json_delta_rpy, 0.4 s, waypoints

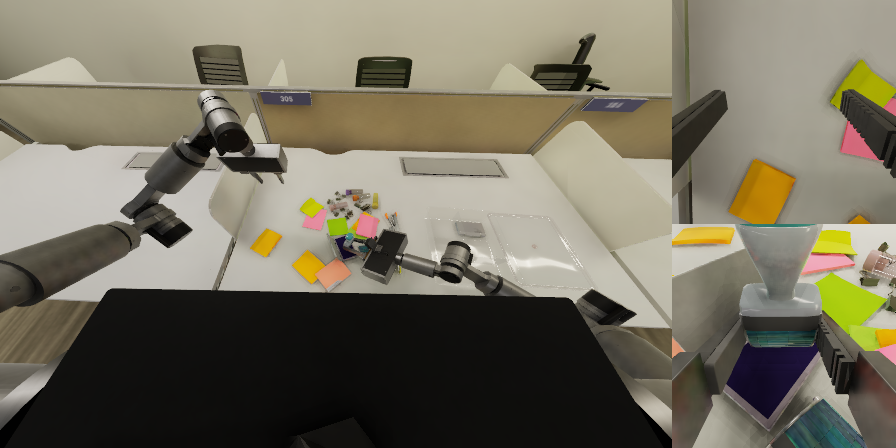R 440 -42 49, 47 77 -43, 85 -52 1, 37. L 616 232 171, 33 0 -94, 0 -100 0, 68. Base. Head 0 58. Camera 145 0 637, 54 1 -84, 2 -100 0

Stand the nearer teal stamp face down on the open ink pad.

{"right": {"position": {"x": -2.0, "y": -1.0, "z": -19.5}, "rotation": {"roll": 0.2, "pitch": 0.4, "yaw": 0.0}, "grip": 0.28}, "left": {"position": {"x": -0.1, "y": 0.2, "z": -0.1}}, "head": {"pan": 0.0, "tilt": -0.2}}
